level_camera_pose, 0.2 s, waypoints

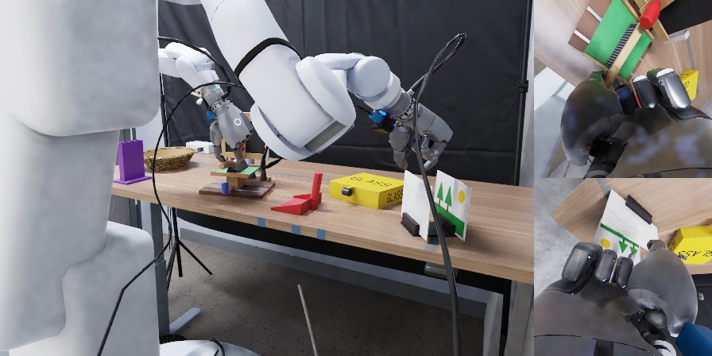R 336 185 892, 3 96 29, -100 1 8, 35, tips -48 -144 236, -45 -187 236, -20 -146 137, 1 -147 132, 19 -153 122. L -110 231 1140, -16 88 45, 92 30 -24, 16, tips -32 157 230, -32 182 231, -8 146 136, 12 148 131, 31 154 121. Camera 336, 0 23 97, 100 -1 0
R584546473503596529400501508035t500500500i500500500m500500500r500500500l500500500 L473558535484588545592530476016t500500500i500500500m500500500r500500500l500500500

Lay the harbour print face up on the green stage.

R586546472503596527400501509034 L473558535483588545592530476000
